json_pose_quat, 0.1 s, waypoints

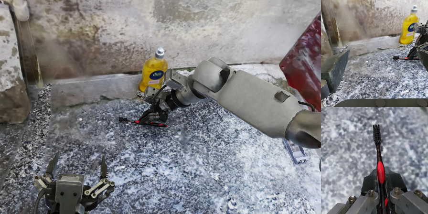R 626 28 25, 7 48 -87, 99 -16 -1, 12. L 417 209 247, 95 -14 -28, -15 -99 2, 88. Camera 151 203 844, 53 -25 -81, -13 -97 21
{"right": {"position": [0.626, 0.028, 0.025], "rotation": [0.165, -0.738, -0.627, -0.190], "gripper": 0.012}, "left": {"position": [0.417, 0.209, 0.247], "rotation": [0.052, 0.797, -0.052, 0.600], "gripper": 0.088}}

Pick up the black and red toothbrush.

{"right": {"position": [0.627, 0.036, 0.059], "rotation": [0.168, -0.737, -0.625, -0.196], "gripper": 0.000}}
